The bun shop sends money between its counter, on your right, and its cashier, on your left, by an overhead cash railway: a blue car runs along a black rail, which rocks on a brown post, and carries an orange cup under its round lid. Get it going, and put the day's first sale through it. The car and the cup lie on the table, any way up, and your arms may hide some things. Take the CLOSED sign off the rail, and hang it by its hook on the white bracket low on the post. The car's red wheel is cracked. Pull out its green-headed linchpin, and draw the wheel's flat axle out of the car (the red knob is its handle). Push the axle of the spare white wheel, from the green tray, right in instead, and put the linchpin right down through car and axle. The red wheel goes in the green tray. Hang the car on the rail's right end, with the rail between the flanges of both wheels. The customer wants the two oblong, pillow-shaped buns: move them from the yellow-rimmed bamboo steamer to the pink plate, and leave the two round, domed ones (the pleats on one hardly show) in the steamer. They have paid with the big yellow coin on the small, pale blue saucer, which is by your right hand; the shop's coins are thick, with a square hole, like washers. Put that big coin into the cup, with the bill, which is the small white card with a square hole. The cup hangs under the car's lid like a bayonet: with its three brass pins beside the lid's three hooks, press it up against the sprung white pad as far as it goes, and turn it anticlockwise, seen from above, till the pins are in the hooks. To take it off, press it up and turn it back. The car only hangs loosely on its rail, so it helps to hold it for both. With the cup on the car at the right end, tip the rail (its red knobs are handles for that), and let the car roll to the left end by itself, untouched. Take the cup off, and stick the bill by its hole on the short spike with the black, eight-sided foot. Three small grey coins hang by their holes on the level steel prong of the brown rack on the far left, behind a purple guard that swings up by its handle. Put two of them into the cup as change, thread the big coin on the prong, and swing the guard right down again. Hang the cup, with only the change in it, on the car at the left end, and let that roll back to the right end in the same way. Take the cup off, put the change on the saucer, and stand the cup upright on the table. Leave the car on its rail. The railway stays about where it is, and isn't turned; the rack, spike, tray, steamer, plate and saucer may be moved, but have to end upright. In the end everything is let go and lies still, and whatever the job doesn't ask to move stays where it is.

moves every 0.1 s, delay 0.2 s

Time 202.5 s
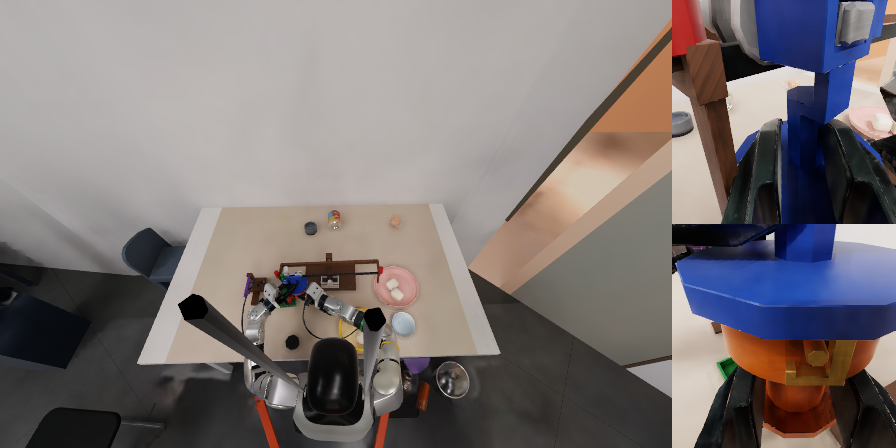C551 R463740361414518548548495587032e541724312 L465719361569490572572495430020e436739284

L499517500493500501490
R500499501501505501490 L499517500493500500490
R500499501501510501490 L499517500493500500490
R501499501502515500490 L499517500493500501490
R501499501502516500490 L500517499493500501490
R501499501503518500490 L500517499493500501490
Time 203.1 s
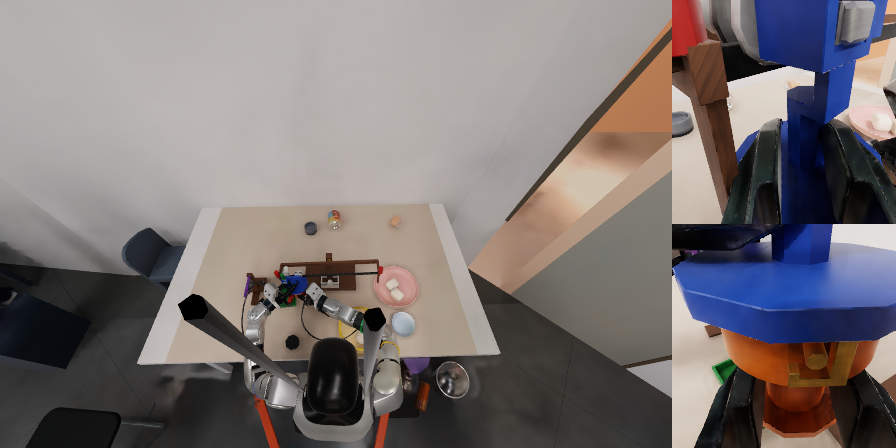C551 R463739361419518556556495582032e540725312 L465719361569490572572495430020e436739284

R502499501503519500490 L499517500493500501490
R502499501504518499490 L499517500493500501490
R502499501504517499490 L499517500493500500490
R501499500503511499490 L499517500493500501490
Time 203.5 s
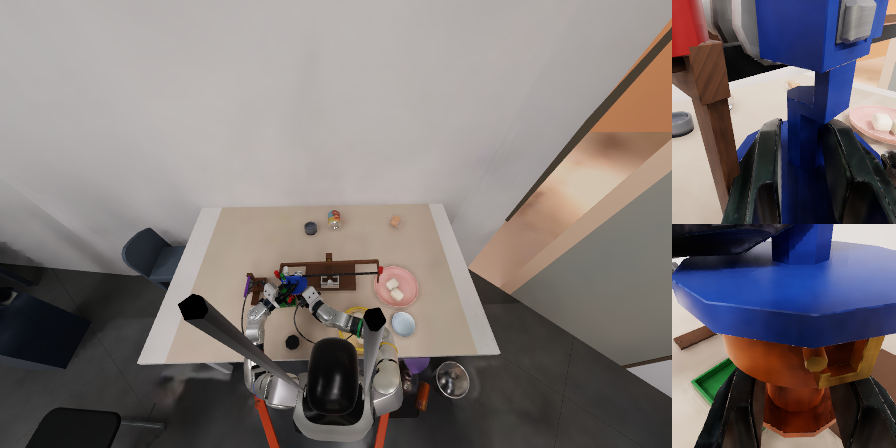C551 R463739361434517573573494568032e538726311 L465719361569490572572495430020e436739284

R502499500503505499490 L499517499493500501490
R501505500 L500512499495500500490
R501509499 L499509500496500500490
R501510499 L500508500497500500490
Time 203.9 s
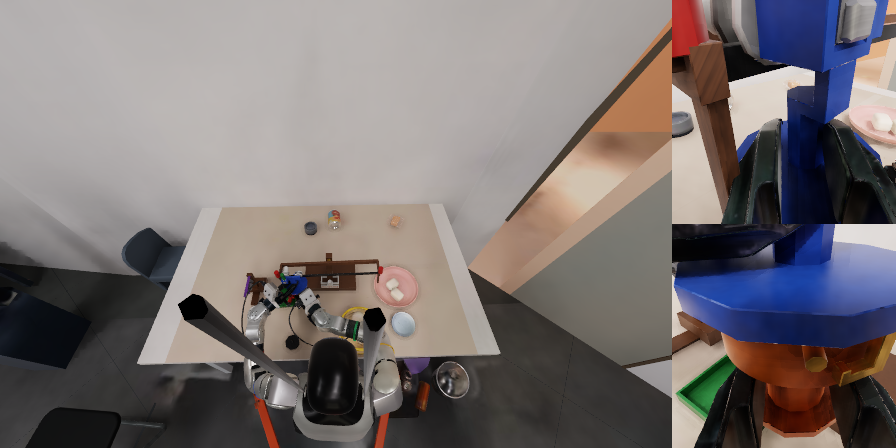C551 R463739362441516579579493561032e535728310 L465719361569490572571495430020e436739284

R502510499 L500506499
R501510499 L500505499498500500490
R502513499 L500503499
R502515499 L499501500499500500490
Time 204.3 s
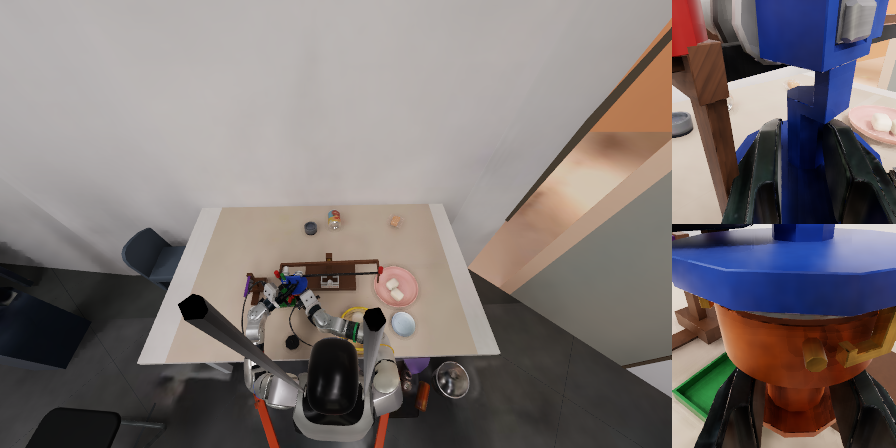C551 R464741362441514579579493561032e535729310 L465719361569490572571495430020e436739284

R503517498 L499500500
R503517498499500497490 L499500500500500500490
R502514497500500497490
R501512497500500496490
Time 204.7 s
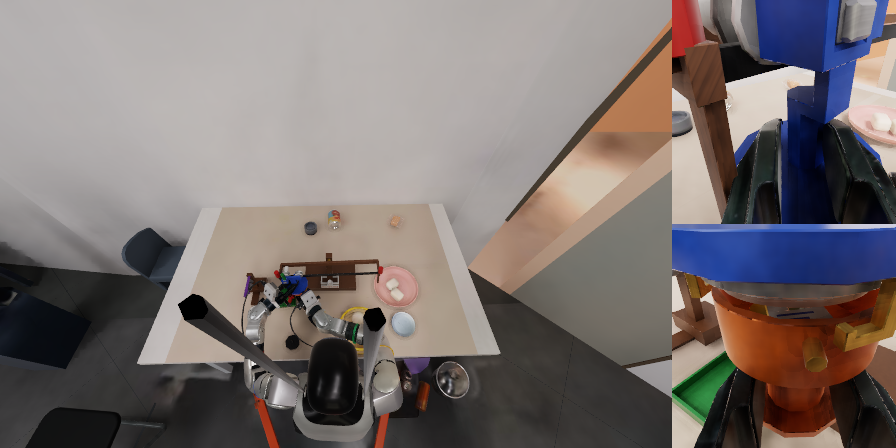C551 R464743362441513580580493560032e535730309 L465719361569490571571495430020e436739284

R502512497500500496490
R501511497499500496490
R501511497499500496490
R501509498500500497490
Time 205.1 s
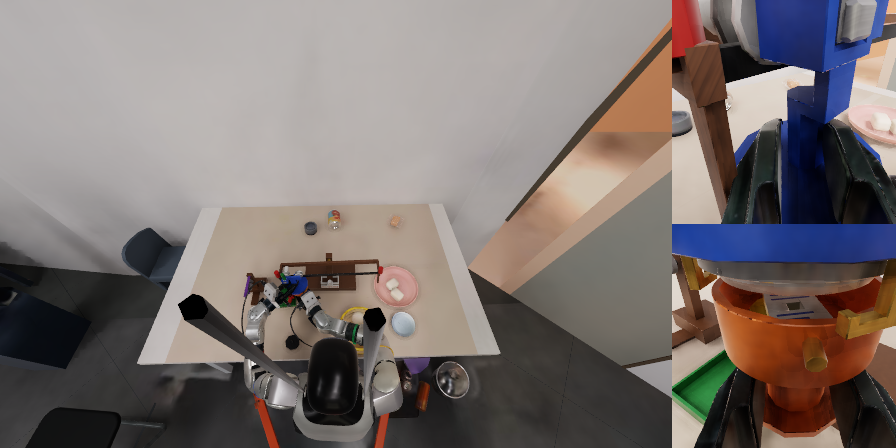C551 R464743362441513580580493560032e535730309 L465719361569490571571495430020e436739284

R501507498
R501503500
hold
hold
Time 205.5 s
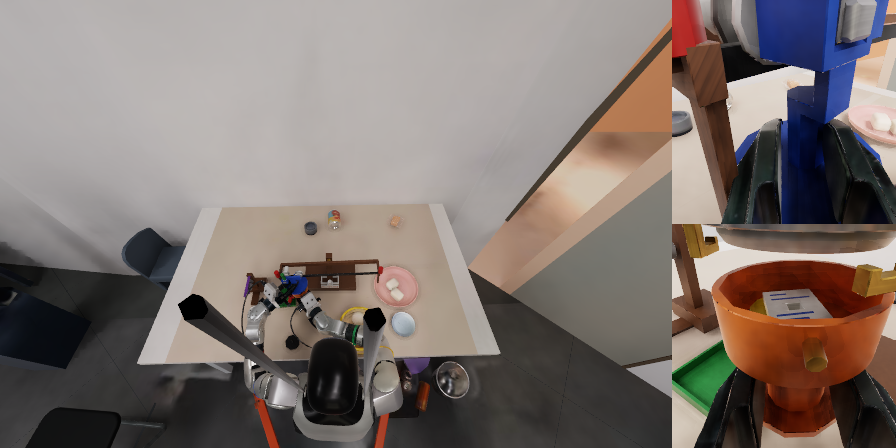C551 R464746361441515579579491560032e536731308 L465719361569490571571495430020e436739284

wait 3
R504501487498496498490 L500500500500500500507
R508502474497492497490
R508503461495489496490 L500500500500500500514
R508506458494489496490 L500500500500500500513
R506505464493489496490 L488501490500499500509
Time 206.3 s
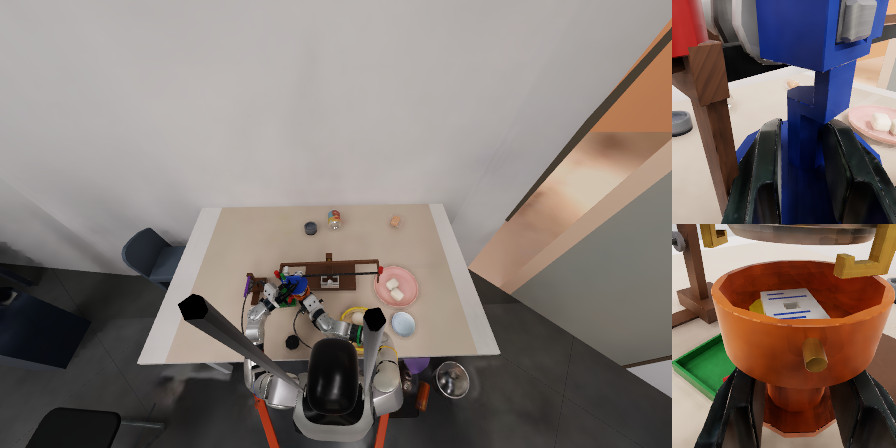C551 R467746356437518576575489565032e541730308 L465719361570490571571495429023e436739283

R505506470493490496490 L476502481
R508507478493491496490 L468502473
R507509490490493495490 L467499476503493500500
R509513502486495493490 L466496480507488500500
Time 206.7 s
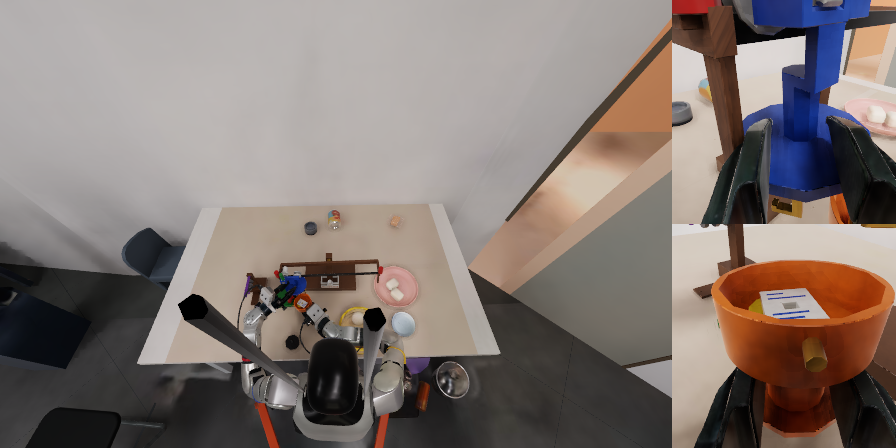C551 R470748345430526566566490574032e548729308 L458723356568493573573493432031e435740278

R510516513483497491490 L465496485509483500500
R513517521482499490490 L463498488509481500500
R509512516488500494490 L462500490509480501500
R505506508493501498490 L463503491509479501500
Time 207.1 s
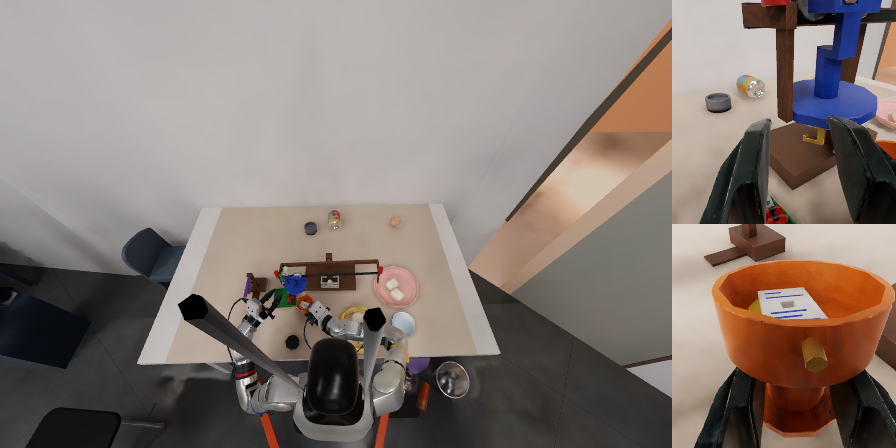C551 R473752348430543557561496579032e550725310 L445724350553487584584495446032e436741269

R502501503 L461507492508479501500
R502499502 L461510493507479502500
R501499502 L474507495504487502500
R501498501 L477510497504488502500
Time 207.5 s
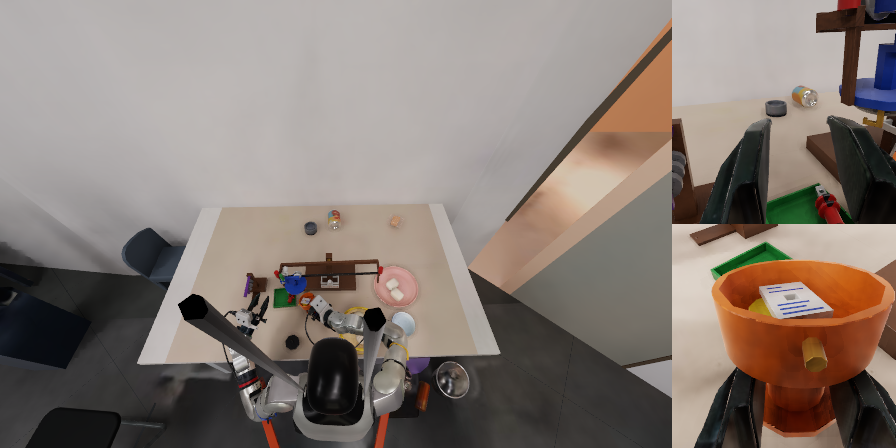C551 R474754349431548554562499579032e550723311 L431726348530479593595498469032e440744265

L477512498504489502500
L475514498504488501500
L485508498503493502500
L489506499503494502496
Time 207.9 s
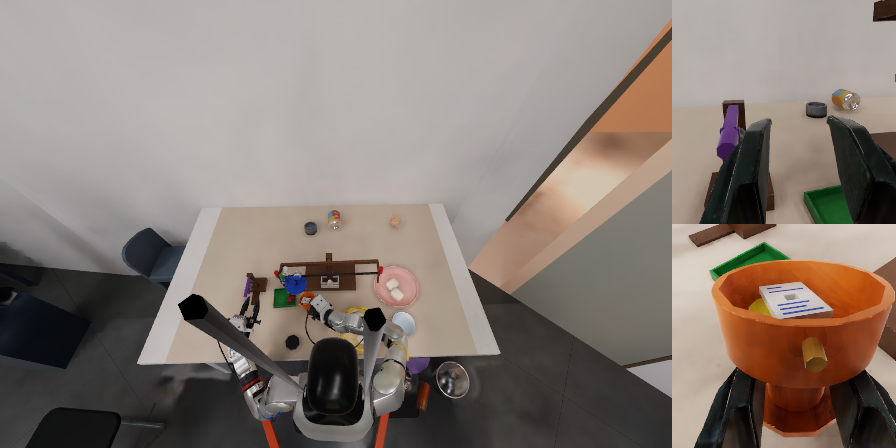C551 R474754350431548554562500579032e550723311 L422731348514475596599499485032e443746266

L491505500503495502500
L490506500502495502500
L492505499502496502500
L495504499502496501500
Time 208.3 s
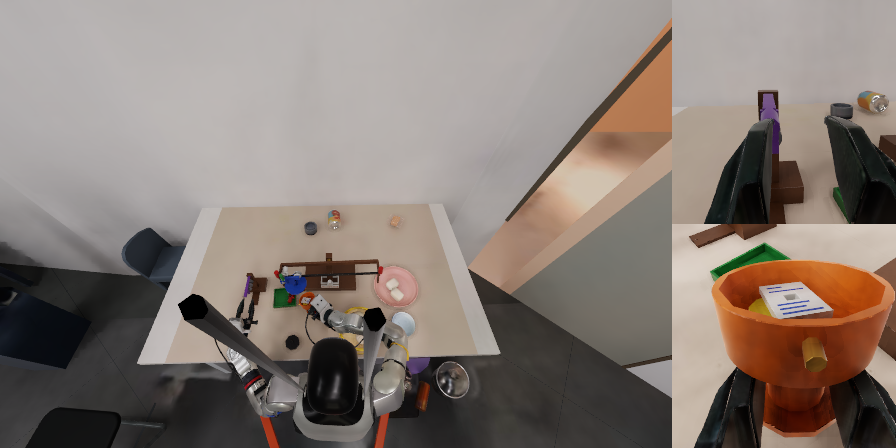C551 R474754349431548554562500579032e550723311 L417734348506473596600499494029e444747268

L496503500502497501500
L497503500501498502500
L496503500501498502500
L497502500502498502500
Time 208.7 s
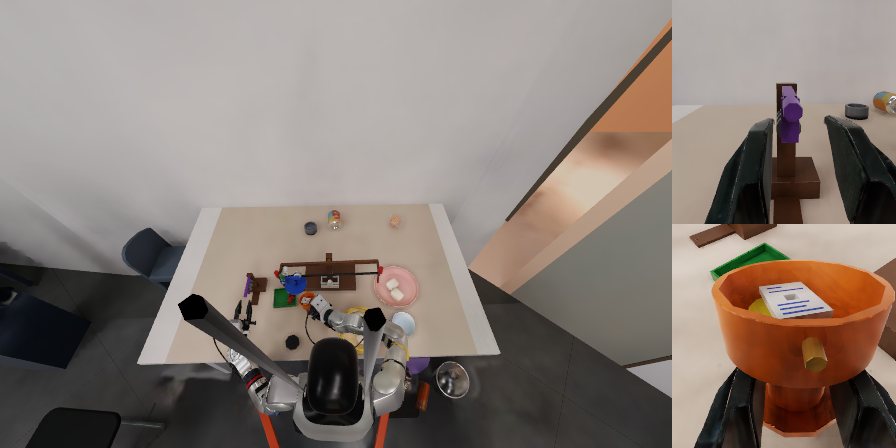C551 R474754349431548554562500579032e550723311 L414736347501472596600499499029e445748269

hold
L502499501
L504498501
L505498501
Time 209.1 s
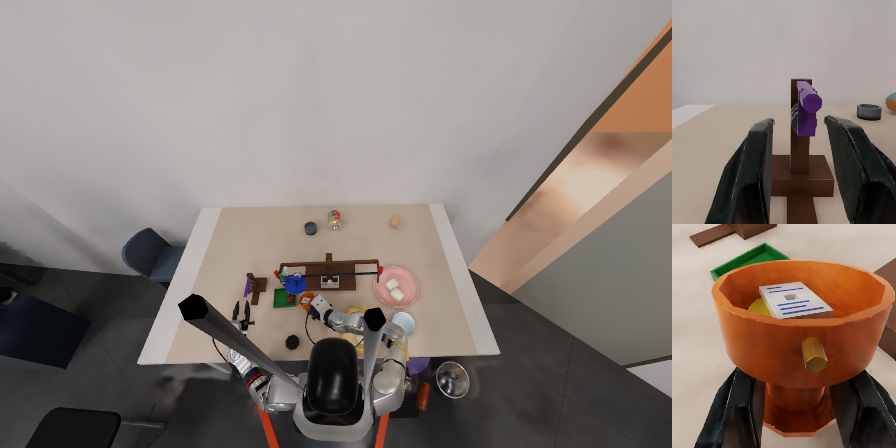C551 R474754349431548554562500579032e550723311 L412737347497471596600499503029e445748270

L505497501
L505497501
L505498501
L504498501
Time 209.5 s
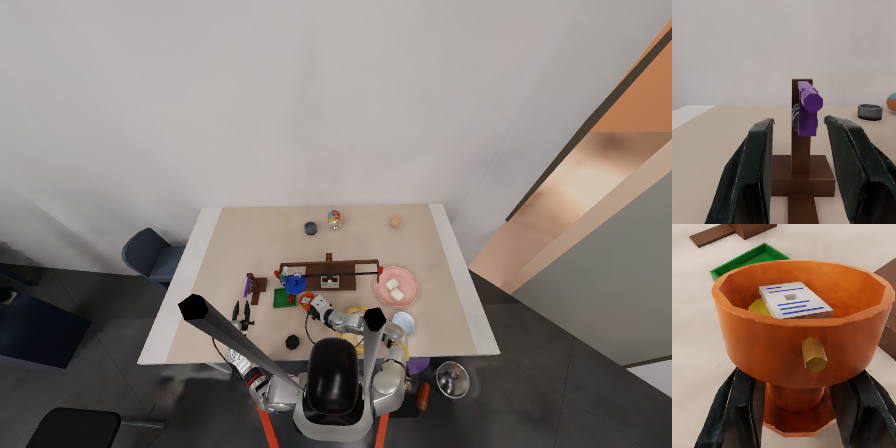C551 R474754349431548554562500579032e550723311 L412737347497471596600499503029e445748270

L502499500
hold
hold
hold
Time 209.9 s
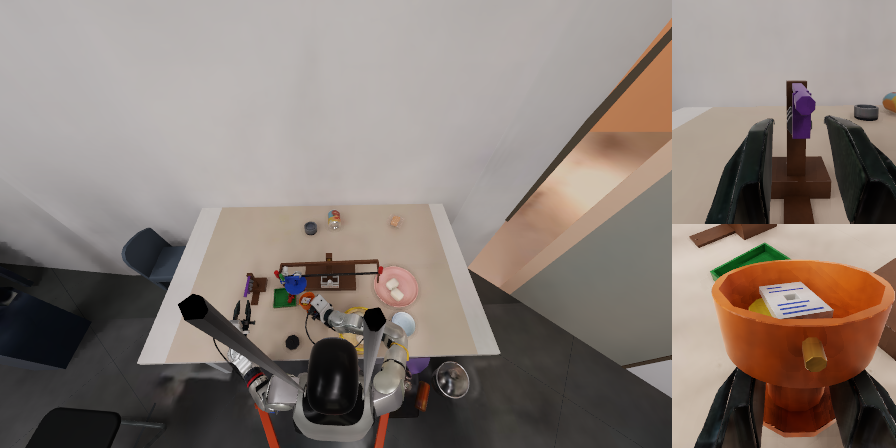C551 R474754349431548554562500579032e550722311 L413736347499470595600500501029e445748270

hold
R500500501515489489490
R500500500530479477490
R500502500542472468490
R501505498543471467490
R502506499544471466490
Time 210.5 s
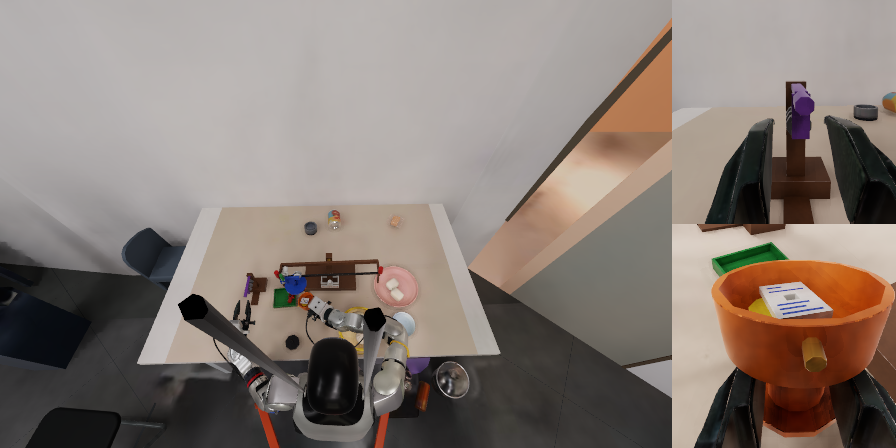C551 R474753350430548554542467584032e549717313 L413736347499470595600500501029e445748270

R503505500544471466490
R503506501544471466490
R503506501544471466490
R503504502537476473490
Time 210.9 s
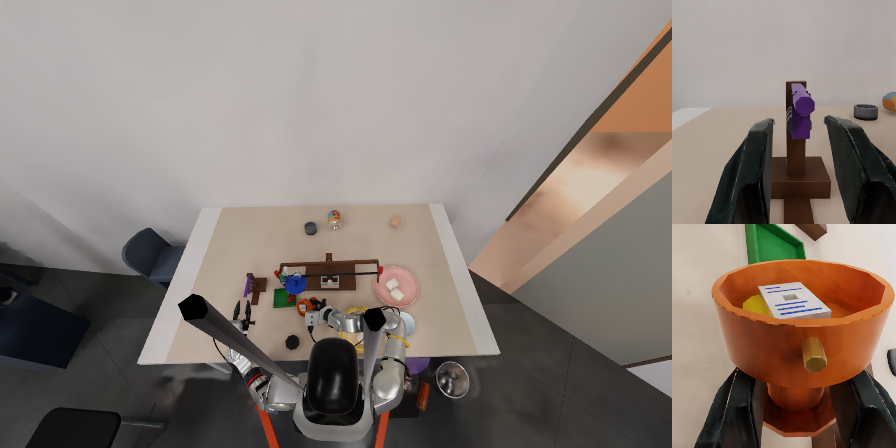C551 R474753349430548553492421560032e546708316 L413736347499470595600500501029e445748270

R505505503529482478490
R505504504524485482490
R503501504523486483490
R503501504524486483490
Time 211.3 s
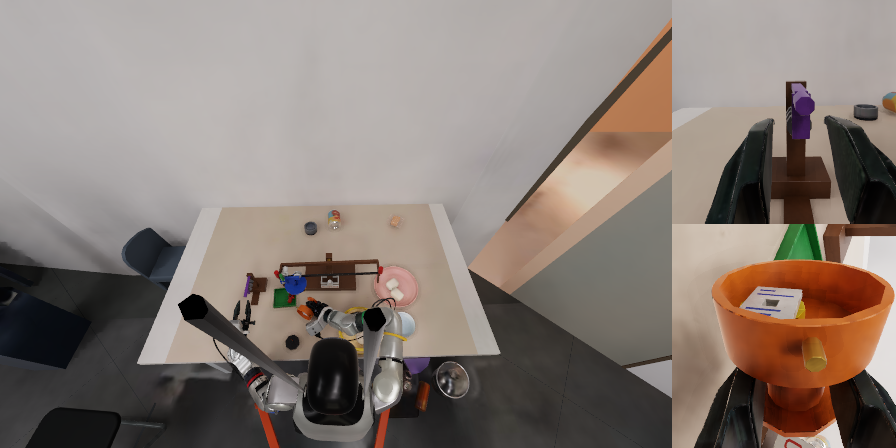C551 R474754348430548552456413522032e541702318 L413736347499470595600500501029e445748270

R504501505524486483490e491492500
R504501506524486483490e491493500
R504500506524486483490
R503499506524486483490
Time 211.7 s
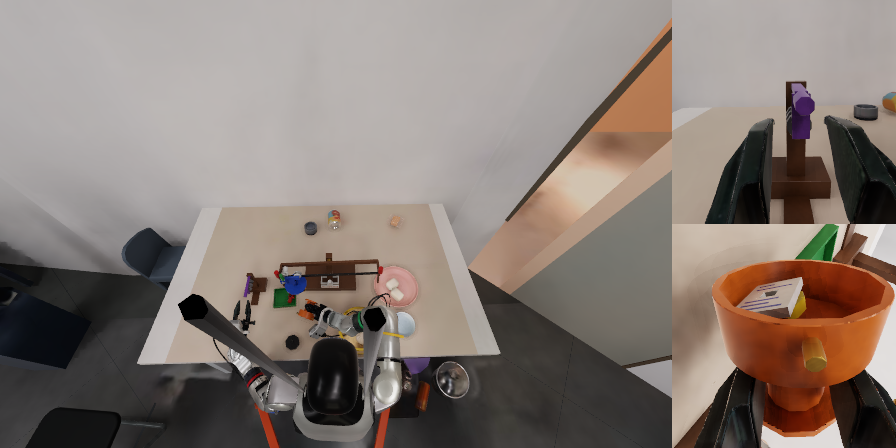C551 R474754348430549551439421492032e537698318 L413736347499470595600500501029e445748270

R504500506524486483490
R505500507517492489490
R505500507510497494490
R505499508505500498490
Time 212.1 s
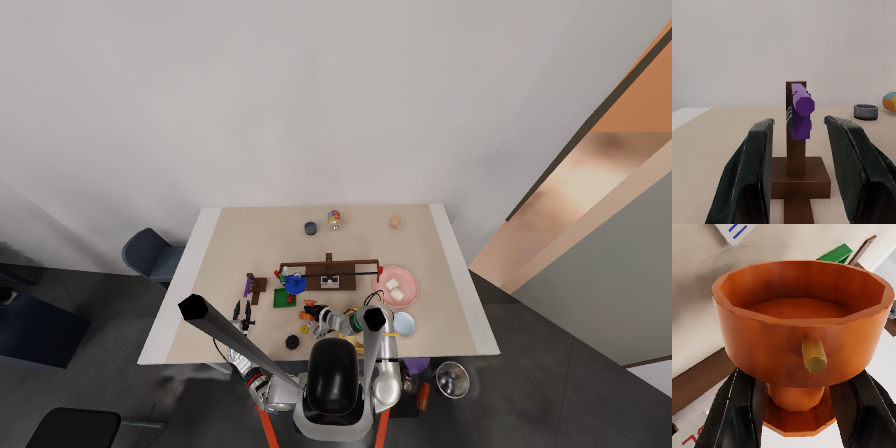C551 R473754347430550551430438464032e533695317 L413736347499470595600500501029e445748270

R503499507503500499490
R503498507489510509490
R503498507475519519490
R503499506464527527490
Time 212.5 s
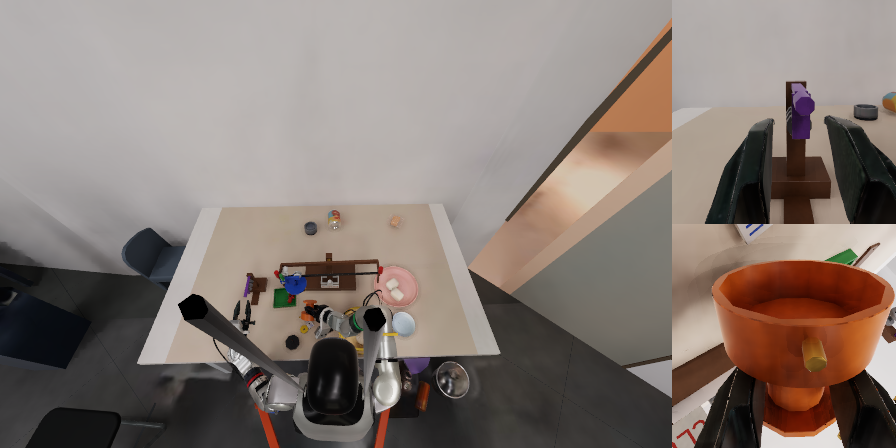C551 R474754348430549552430437465032e534697317 L413736347499470595600500501029e445748270

R498497502462527530490
R498496502462527530490
R498495503462527531490
R497494503462527531490
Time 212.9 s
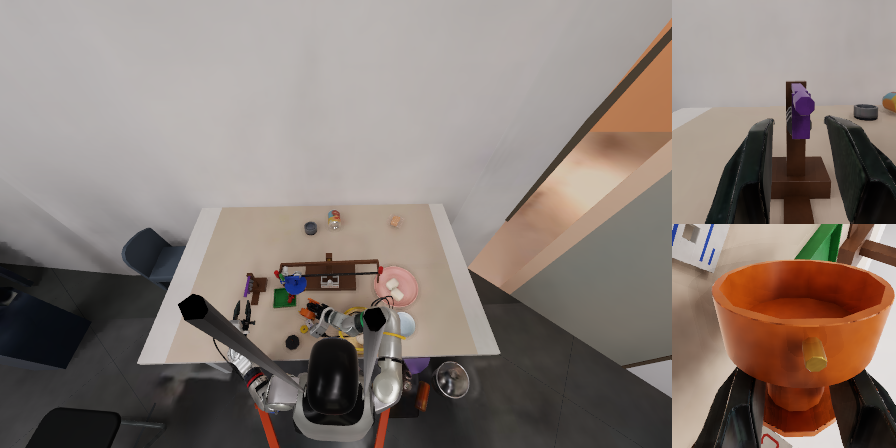C551 R475756349431550553453414520032e542703317 L413736347499470595600500501029e445748270

R496494502461527531490
R497493502461527531490
R497493503461528531490e511530490
R497493502461528532490e508531489
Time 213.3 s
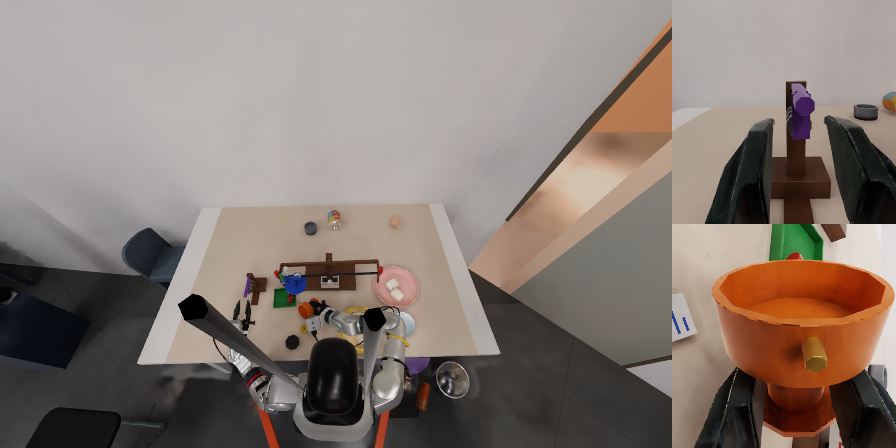C551 R475756349432550553499426568032e547713315 L413736347499470595600500501029e445748270

R498491505462528531490
R498491504462527531490
R497493502461527531490
R511484497477514526490
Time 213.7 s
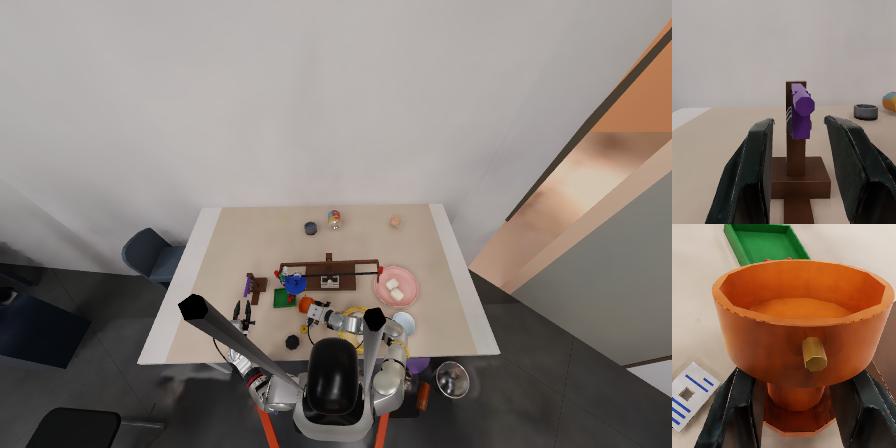C551 R475756349432549554546472584032e551722311 L413736347499470595600500501029e445748270

R525474494494500522490
R531466488507490519490
R526461484510486519490
R526461483511486519490
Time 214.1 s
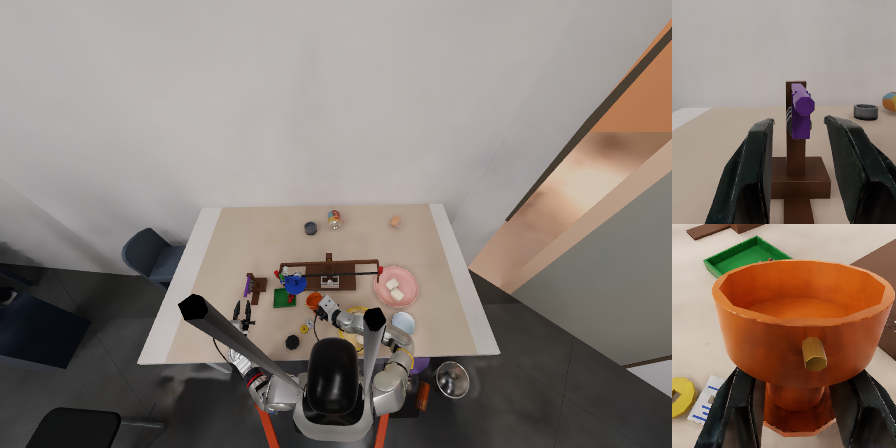C551 R485752348426542553558501581032e560726304 L413736347499470595600500501029e445748270

R530462485511487518490
R531464485511488518490
R531462486511487519490
R520472492508492513490
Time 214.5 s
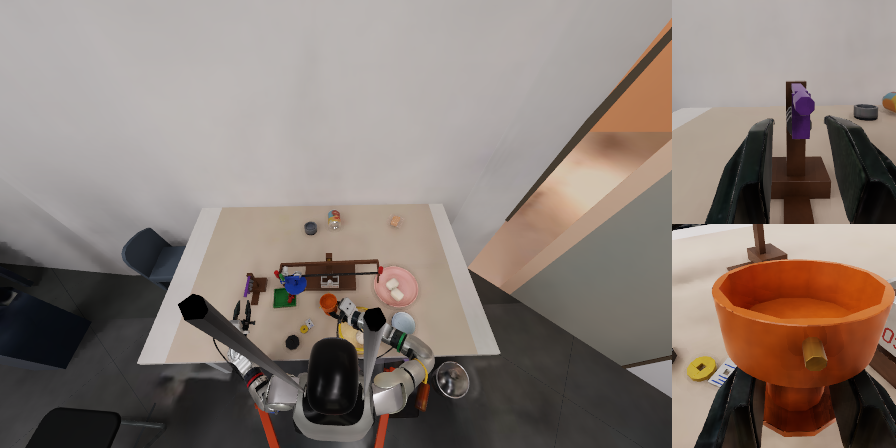C551 R497742343413522545546501589032e571723295 L413736347499470595600500501029e445748270

R508484496505496507490
R500491498502499504490e500504497
R501496499
R500497499
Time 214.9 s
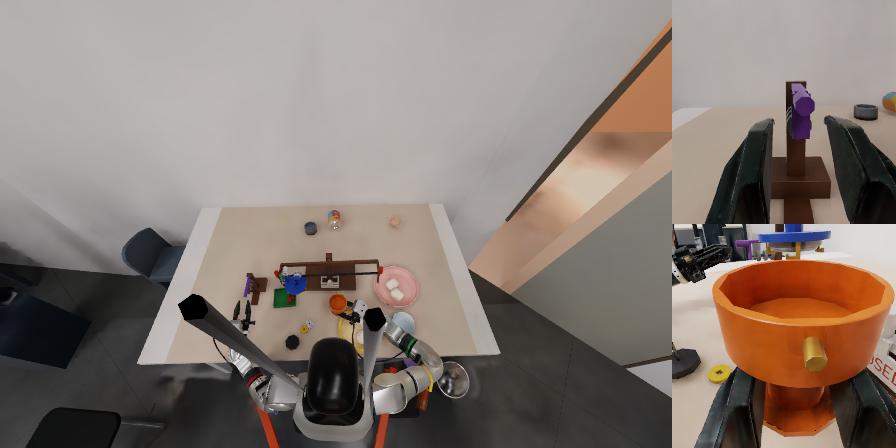C551 R502736341409510539540499592032e575722290 L413736347499470595600500501029e445748270

hold
hold
hold
hold
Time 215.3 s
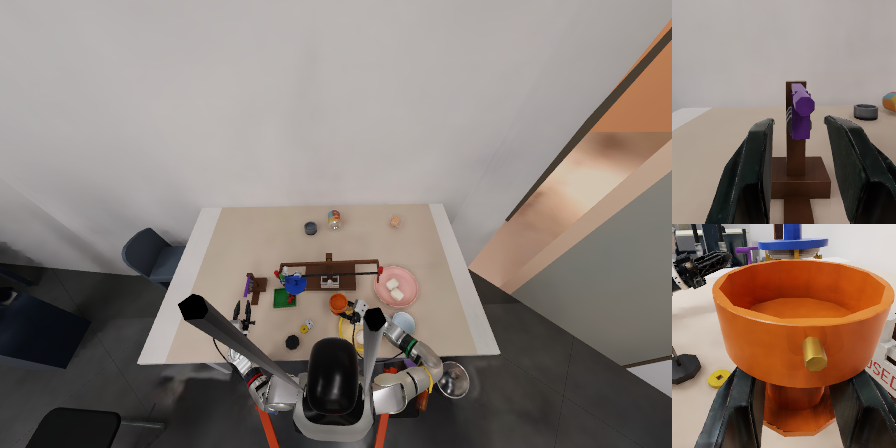C551 R502735341409508540540499592032e575723290 L413736347499470595600500501029e445748270

hold
hold
L500498507
L501497512
